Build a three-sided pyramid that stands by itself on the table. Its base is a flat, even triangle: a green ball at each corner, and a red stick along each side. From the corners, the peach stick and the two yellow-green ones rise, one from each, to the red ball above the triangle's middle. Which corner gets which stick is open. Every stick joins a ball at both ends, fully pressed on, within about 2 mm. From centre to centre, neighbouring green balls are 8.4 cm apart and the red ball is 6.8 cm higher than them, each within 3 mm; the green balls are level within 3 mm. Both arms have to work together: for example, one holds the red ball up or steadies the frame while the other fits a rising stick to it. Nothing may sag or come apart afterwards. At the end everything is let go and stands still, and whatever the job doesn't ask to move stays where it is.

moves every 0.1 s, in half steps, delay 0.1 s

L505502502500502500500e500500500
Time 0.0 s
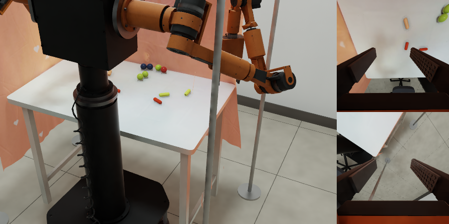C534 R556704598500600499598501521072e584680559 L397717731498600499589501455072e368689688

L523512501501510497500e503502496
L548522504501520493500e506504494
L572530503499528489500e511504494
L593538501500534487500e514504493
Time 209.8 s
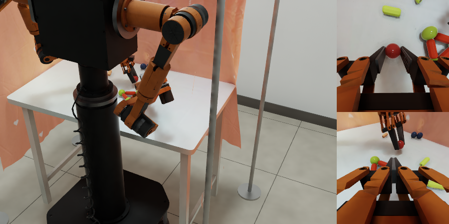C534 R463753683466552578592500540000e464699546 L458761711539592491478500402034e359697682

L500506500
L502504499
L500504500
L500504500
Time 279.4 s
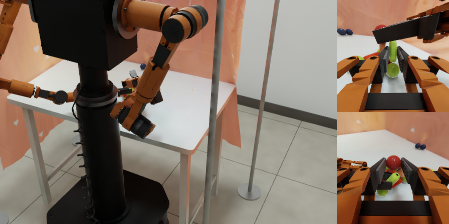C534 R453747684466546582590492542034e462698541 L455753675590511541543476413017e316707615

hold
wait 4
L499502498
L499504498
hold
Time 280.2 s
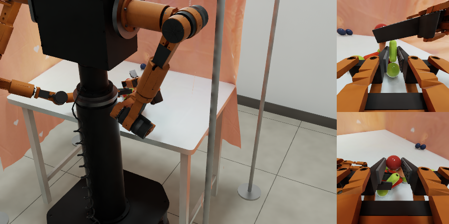C534 R453747684466546582590492542034e462698541 L455754675590511541543476413017e316707616

L498502501
hold
hold
hold
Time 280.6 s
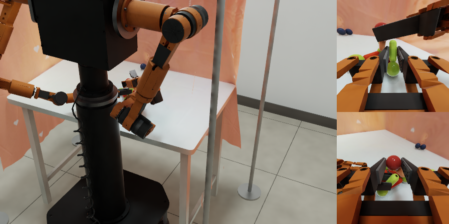C534 R453747684466546582590492542034e462698541 L455754675590511541543476413017e316707616

hold
L501498502
L502496504498498496500
L500496504496496493500
L497498504495496491500
L497500504494498494500
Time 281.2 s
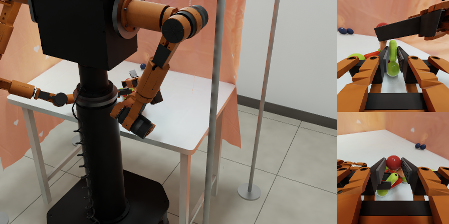C534 R453747684466546582590492542034e462698541 L454754675590508543543472414017e316708616

L497498504495498496500
L497498504496496493500
L498500501496496493500
L498500501496496493500
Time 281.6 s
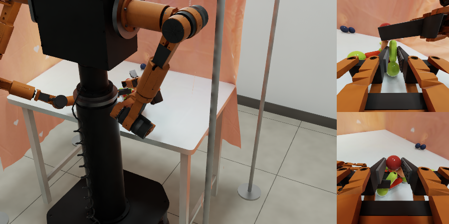C534 R453747684466546582590492542034e462698541 L454754676589506544544467416017e316708618

hold
hold
hold
hold
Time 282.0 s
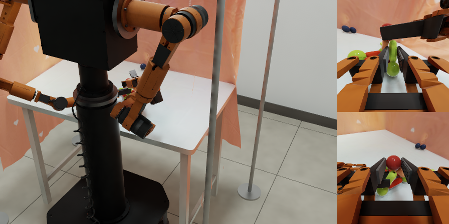C534 R453747684466546582590492543034e462698541 L453754676589505545544466417017e317708618

R498500501e499500503
R498498505e502500504
R498498505e503502505
Re502502504
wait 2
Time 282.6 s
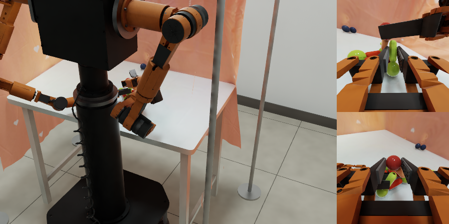C534 R452747684466546582590492542034e462698542 L453754676589505545544466417017e317708618

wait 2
L498500501496498497500
L497500504493496495500
L497502504491494496500
L497502504493494495500
L499500503495496496500
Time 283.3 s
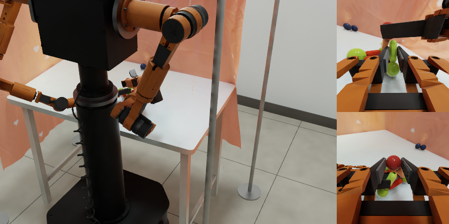C534 R452747684466546582590492542034e462698542 L453754676588504548545459421017e318708617

hold
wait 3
L498498501499498498500
L496496502497496495500
L497496504496494493500
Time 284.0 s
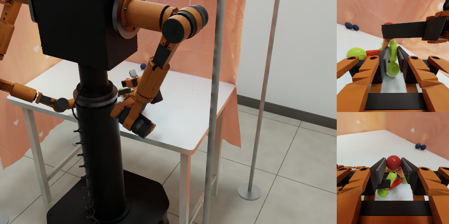C534 R452747684466546582590492542034e462698542 L453754677587503550546457422017e319709616

L497498504498494492500
hold
hold
hold
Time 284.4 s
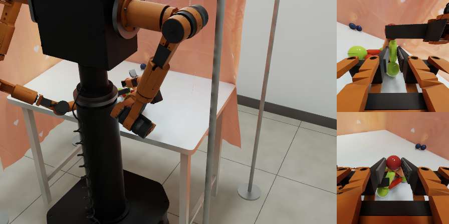C534 R452747684466546582590492543034e462699542 L452754677585501552547455424017e320709616

hold
L498498501498498496500
L497498499499496494500
L497498499500496491500
L496498500500496491500
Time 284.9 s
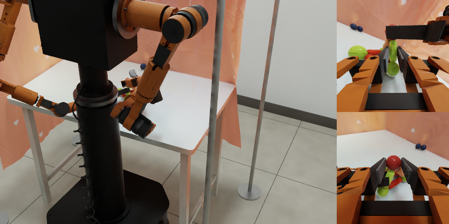C534 R452747684465546582590492543034e462699542 L452754677584498554547452426017e321709616

hold
hold
hold
hold
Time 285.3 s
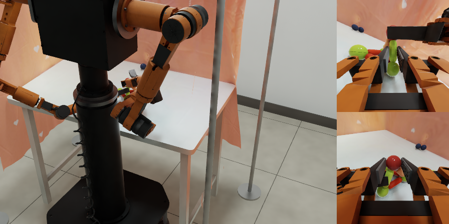C534 R452747684465546582590492543034e462698542 L451754677583496555546451426017e322710616

L500500500500500500514
L500500500500500500512
L500500500500500500509
hold
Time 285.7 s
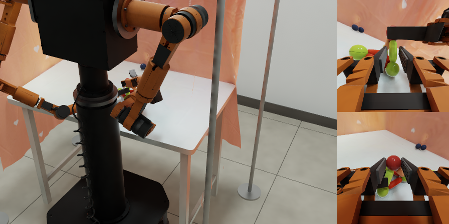C534 R452747684465546582590492543034e462699542 L451754677583496555546451426027e322710616

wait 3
L491498496
L482496491
L478496489
L481498490
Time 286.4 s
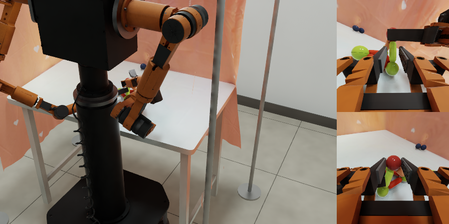C534 R452747684465546582590492543034e462699542 L449753676583496555546451426027e320709615

L484498491
L485496492
L487496493
L488498495
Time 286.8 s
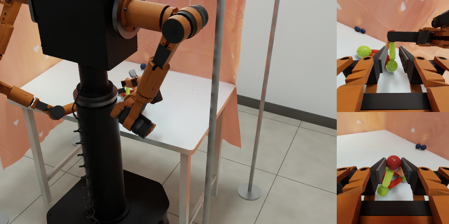C534 R452747684465546582590492543034e462699542 L446752674583496555546451426027e317708614

L488498495
L490498494
L490498494
L491498496
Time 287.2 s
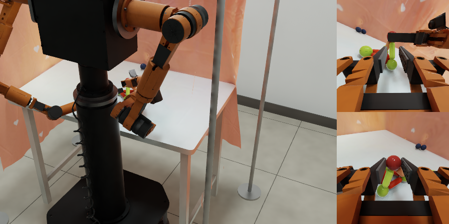C534 R452747684465546582590492543034e462699542 L444752673584496555546451426027e315707614

L493498495
L494498497
L494500497
L494500497
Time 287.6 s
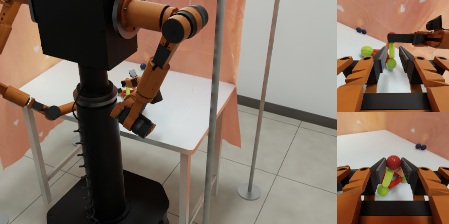C534 R452747684465546582590492543034e462699542 L442752672584496555546451426027e314706613

L496498497
L496498497
L495500498
L495500498
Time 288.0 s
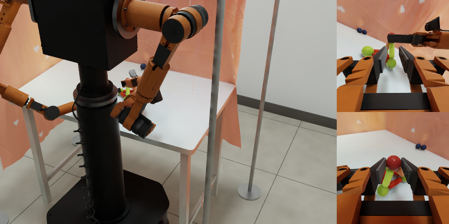C534 R452747684465546582590492543034e462699542 L441751672584496555546451426027e313706613

L496498497
L496500497
L496500497
L496498497
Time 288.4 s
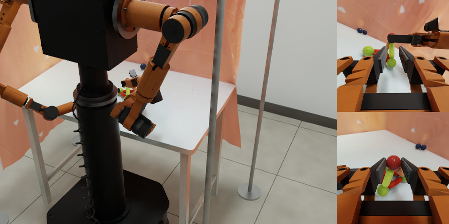C534 R452747684465546582590492543034e462699542 L441751671584496555546451426027e312705613

L495498498
L495500498
L496500497
hold
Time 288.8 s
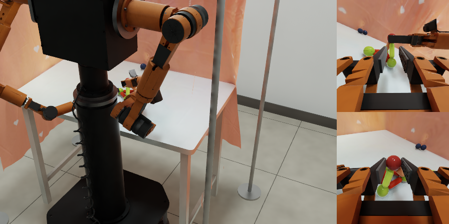C534 R452747684465546582590492543034e462699542 L440751671584496555546451426027e311705612

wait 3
R498500501e499500503
R495502503e502500504
R496502505e502502504
Re502502504
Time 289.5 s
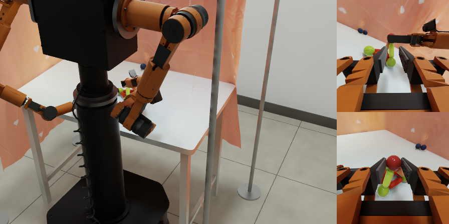C534 R452747685466546582590492543034e462699542 L440751671584496555546451426027e311705612

hold
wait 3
L501492506e496498497
L501472522507506501500e487494500
L497450542515512503500e477488508
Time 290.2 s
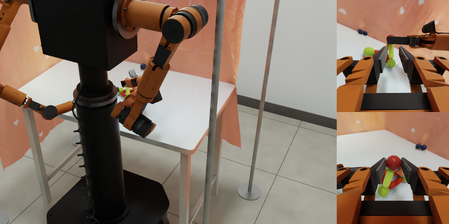C534 R452747685466546582590492542034e463699542 L440748673584495553545452425027e310704613

L491436559521514509500e467484511
L482432568525514516500e462480513
L475436572526512520500e462480513
L471442570527506522500e468482512
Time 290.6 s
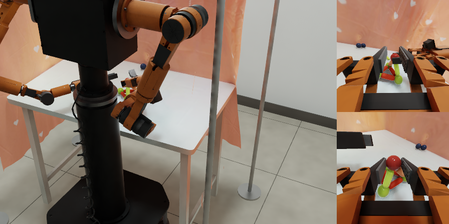C534 R452747685466546582590492542034e463699542 L437734687590495544540469414027e304701615

L473454560524502519500e474484511
L481474537513502511500e483490507
L491490514506500506500e494496501
hold
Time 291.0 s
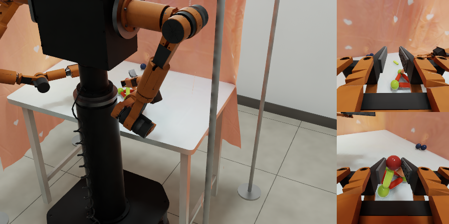C534 R452747685466546582590492542034e463699542 L432727695590499543542484411027e300699616

hold
hold
hold
L503502501e500502504
L514508504496502502500e506506508
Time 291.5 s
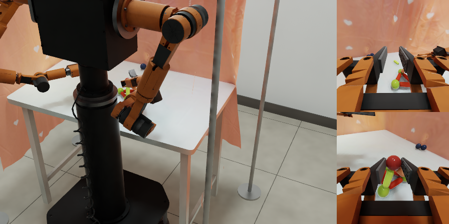C534 R452747685466546582590492542034e463699542 L433727695590499543542484411027e300699617

L528514506491502505500e515510510
L540518506488502507500e523516513
L549520508484502508500e529520516
L556522511483502511500e536522522
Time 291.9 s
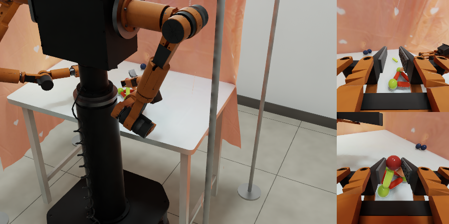C534 R452747685466546582590492542034e463699542 L440732696591508541542478412027e304702620

L562522510481502510500e543524525
L564522509480502513500e547526529
L565520511479500516500e553526531
L562516510477498517500e556524534
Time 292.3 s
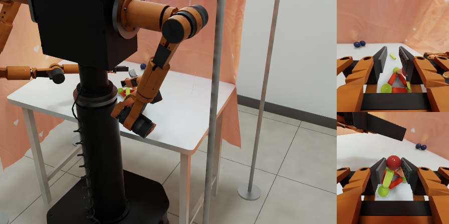C534 R452747685466546582590492542034e463699542 L453738698590524538544468416027e313707626

L559512509479498516500e558522537
L554508512482498517500e560520541
L549502511482496517500e562516540
L540496511483494518500e562514540
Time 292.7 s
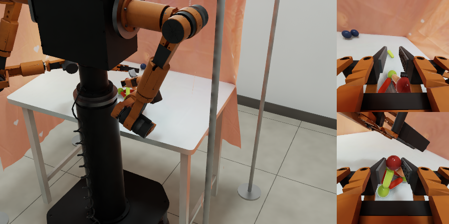C534 R452747685466546582590492542034e463699542 L464740700585540534550461423027e325711633

L532494510484492517500e559510539
L525490509488492515500e554506537
L520488508490494515500e550504535
L514486509490492512500e548502531
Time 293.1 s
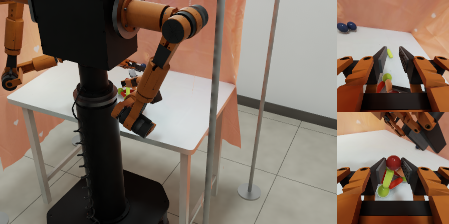C534 R452747685466546582590492542034e463699542 L469739701577554534559460430027e337712641

L509486509492492511500e541500526
L506488506494494510500e535500522
L505488504497496506500e525498516
L504492503497498504500e514500509
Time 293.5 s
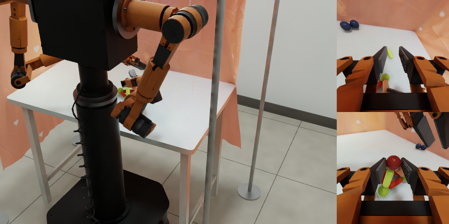C534 R452747685466546582590492542034e463699542 L471737702571561535565461435027e343713645

Le505500504
hold
hold
hold
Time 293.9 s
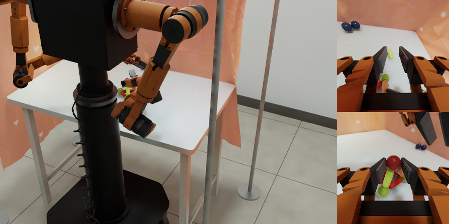C534 R452747685466546582590492542034e463699542 L471736703571562535566461435027e347713646

hold
L503508501498498501500e508500498
L513530502496496509500e531500504
L526552507491492518500e563498512
L536564508489488526500e592494519
L541566505487486532500e611486523
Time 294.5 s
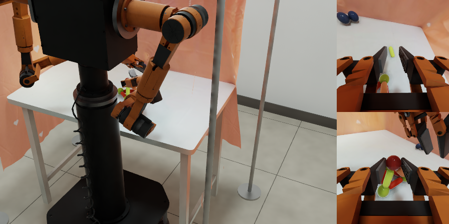C534 R452747685466546582590492542034e463699542 L475747703560572534574466442027e357711648

L542556503489486535500e622476526
L537538501492484536500e627466526
L531518499496484536500e622458521
L524498499498486535500e614452519
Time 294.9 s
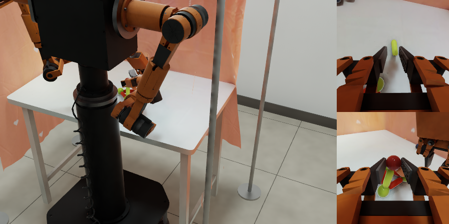C534 R452747685466546582590492542034e463699542 L482757703534587534587484453027e381706653

L518486500500488530500e598452514
L513480500502490521500e572460507
L506484499502494512500e540476504
L503492501e514490501
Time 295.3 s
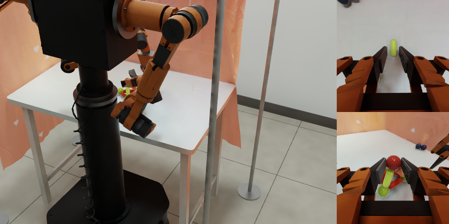C534 R452747685466546582590492542034e463699542 L485754703517592536591499460027e397698655

hold
hold
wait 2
L504524507e498500501
L509568522e495500507
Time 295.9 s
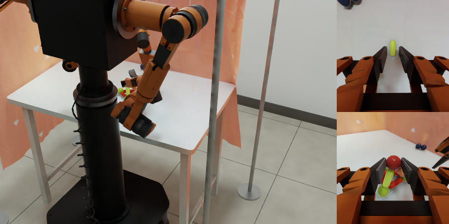C534 R452747685466546582590492542034e463699542 L485756703517592537591500460027e398697655

L506576524e496500509
L500538513e496500505
L502506504
hold
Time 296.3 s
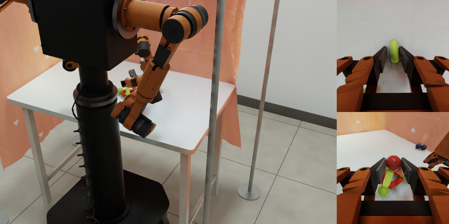C534 R452747685466546582590492542034e463699542 L485766707516591537592501460027e397697656

hold
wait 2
L500500500500500500495
L500502500500502500495
L500500500500502500492
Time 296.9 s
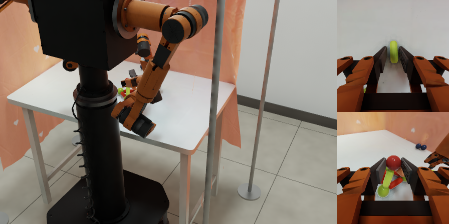C534 R452747685466546582590492542034e463699542 L485766707516591537591500460023e398697656

L500500500500500500492
L500500500500500500492
L500500500500500500492
L500500500500500500495
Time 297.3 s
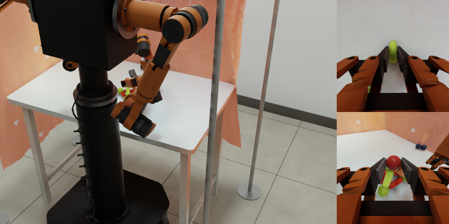C534 R452747685466546582590492542034e463699542 L486765707516591537591500459017e398697656

L500500500500500500495
L498488496500500500506
L497478495
L497474495
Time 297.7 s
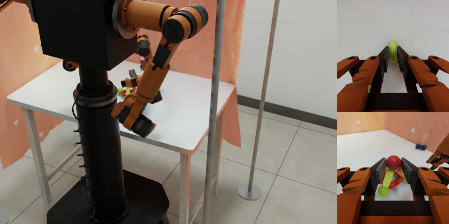C534 R452747685466546582590492542034e463699542 L485763707516591537592500460017e397697657

L497474495e493494526
L498474492e494492531
L496472497
L497472495
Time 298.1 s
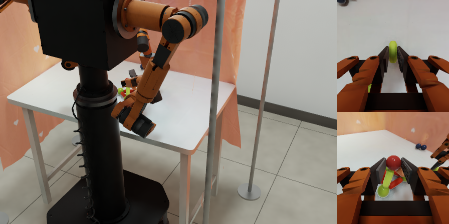C534 R452747685466546582590492542034e463699542 L485758705516591537591500460017e397696660

L499476494
L501476497
L500472500
L500470500e501490520
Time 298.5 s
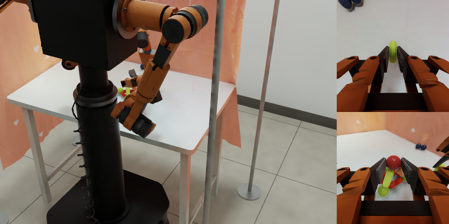C534 R452747685466546582590492542034e463699542 L484752705516591537592500460017e397696661

L500472500e502490521
L499482503
L500482500
L500476500
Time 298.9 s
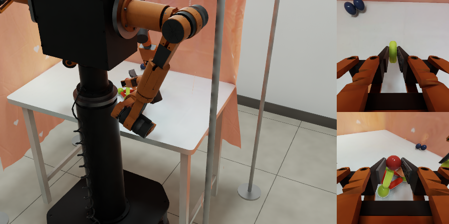C534 R452747685466546582590492542034e463699542 L484748705516591537592500460017e398694663

L501472502
L500470500
L500480500
L500494500
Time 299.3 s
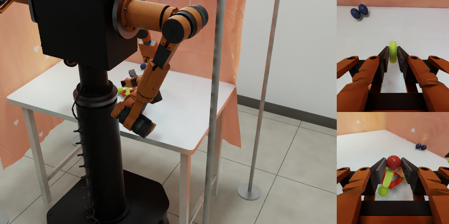C534 R452747685466546582590492542034e463699542 L485742705516591537591500460017e399693664

Le498496510
Le498496510
hold
hold
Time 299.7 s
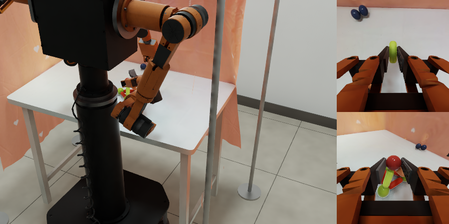C534 R452747685466546582590492542034e463699542 L485742704516591537591500459017e399693665

hold
L489500501496494500500
L477502503488490499500
L472502503486490499500
L472504503484488499500
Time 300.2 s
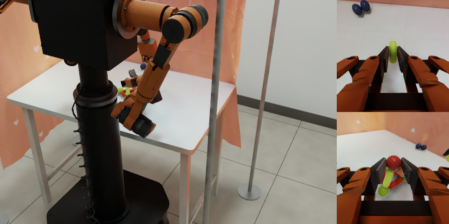C534 R452747685466546582590492542034e463699542 L481742705515594532593497465017e398693666

L483502502491492500500e491492525
L483500502491494500500e486492530
L474502502488492499500
L471502502486488499500
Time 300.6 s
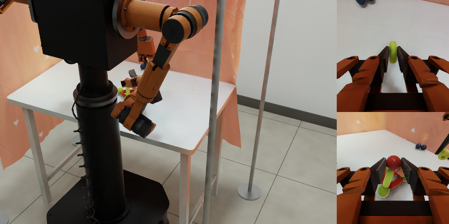C534 R452747685466546582590492542034e463699542 L476742705514596525596494471017e396692670

L473502501485488501500e484494525
L472504499485488501500e481492533
L471502502486490499500
L470502500484490499500
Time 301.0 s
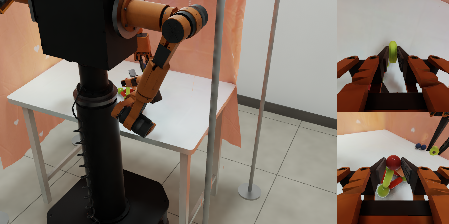C534 R452747685466546582590492542034e463699542 L471743705512598515598491480017e392691674

L472502499487488500500
L474502498486488499500e478496523
L474504498484488499500e475494529
L470504500484488499500
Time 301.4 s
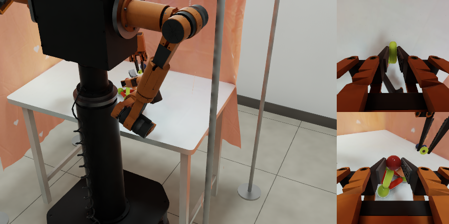C534 R452747685466546582590492542034e463699542 L464744705511599505599489491017e389692676

L478502496487490500500
L477502494487490500500
L474504493484488499500e477500517
L472504494481486499500e474498518
